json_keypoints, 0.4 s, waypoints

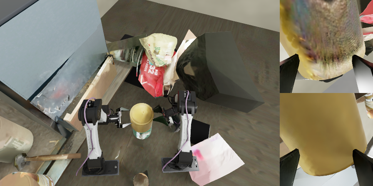R 336 -112 336, -22 90 -38, -92 -5 40, 87. L 330 62 344, 21 -88 -42, 93 6 35, 87. Camera -100 -9 1383, 52 -1 -86, -4 -100 -2
{"right": {"points": [361.8, -219.4, 382.3, 384.6, -108.8, 315.1, 286.5, -114.6, 357.4]}, "left": {"points": [304.4, 168.3, 393.8, 380.0, 65.4, 362.6, 280.0, 59.0, 325.1]}}

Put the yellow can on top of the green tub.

{"right": {"points": [358.2, -208.8, 373.8, 374.9, -96.5, 307.7, 279.4, -105.4, 355.1]}, "left": {"points": [310.2, 154.1, 392.0, 385.1, 49.8, 364.0, 287.3, 46.1, 320.8]}}
